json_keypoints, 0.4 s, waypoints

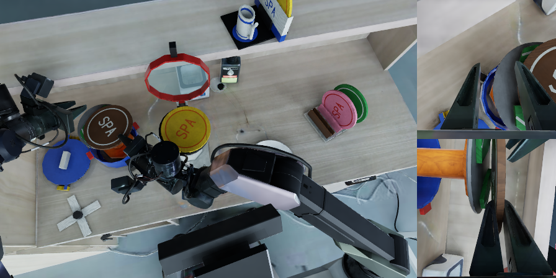R 434 125 172, 83 54 -16, 14 8 99, 6. L 554 212 184, 54 -61 -59, -68 -72 12, 32. Camera 140 0 792, 34 -12 -93, -32 -95 0
{"right": {"points": [335.2, 59.9, 191.4, 432.7, 123.5, 159.4, 436.2, 125.7, 185.1]}, "left": {"points": [489.1, 284.9, 254.5, 536.0, 193.4, 187.3, 571.4, 230.8, 181.0]}}

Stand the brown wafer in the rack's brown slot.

{"right": {"points": [314.5, 24.0, 226.5, 413.2, 84.7, 193.2, 417.4, 85.8, 215.2]}, "left": {"points": [489.2, 285.0, 254.4, 535.9, 193.3, 187.3, 571.7, 231.3, 180.9]}}
